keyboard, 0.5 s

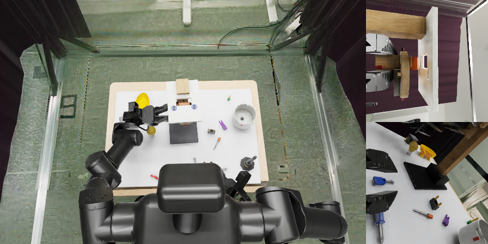R 122 1267 240, -50 46 74, 77 62 14, 39. L 2 1082 439, 94 -34 7, 7 0 -100, 28. Camera 1334, 1 94 34, 100 -1 0

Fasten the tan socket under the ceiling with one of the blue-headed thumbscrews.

R> a13 f3 w2 i2 q8 l18 L> x14
